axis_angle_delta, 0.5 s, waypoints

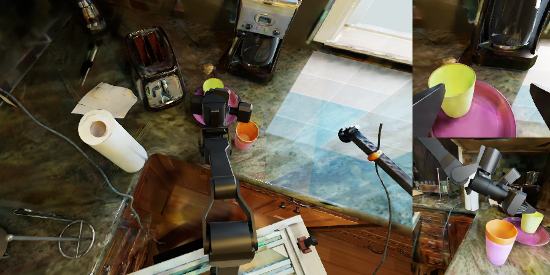R 527 -174 133, 80 -47 -37, -49 -87 5, 86. Camera 149 2 758, 38 -11 -92, -29 -96 0

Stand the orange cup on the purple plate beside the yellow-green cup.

position: -14.1 -2.8 -0.1; rotation: 0.58 0.81 0.06 24.1; gripper: 8.6
